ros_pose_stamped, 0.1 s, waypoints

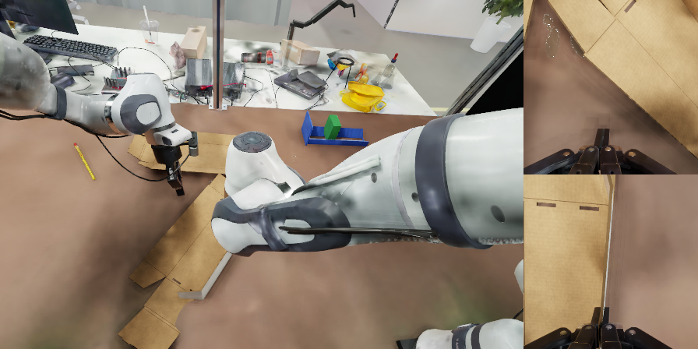R 322 -49 59, -3 1 -100, -47 -88 1, 4. L 498 125 29, -37 -20 -91, -91 -9 40, 2. Camera 3 2 717, 63 -16 -76, -9 -99 13
right_pose: {position: {x: 0.3222, y: -0.0493, z: 0.0593}, orientation: {x: -0.970, y: 0.244, z: 0.015, w: 0.000}}
right_gripper: {position: 0.0042}
left_pose: {position: {x: 0.4981, y: 0.1254, z: 0.0288}, orientation: {x: 0.734, y: -0.643, z: -0.077, w: 0.203}}
left_gripper: {position: 0.0016}

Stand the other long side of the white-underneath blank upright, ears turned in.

right_pose: {position: {x: 0.3219, y: -0.0563, z: 0.0449}, orientation: {x: -0.997, y: 0.079, z: 0.000, w: -0.004}}
right_gripper: {position: 0.0000}
left_pose: {position: {x: 0.5021, y: 0.1269, z: 0.0222}, orientation: {x: 0.742, y: -0.640, z: -0.082, w: 0.184}}
left_gripper: {position: 0.0023}
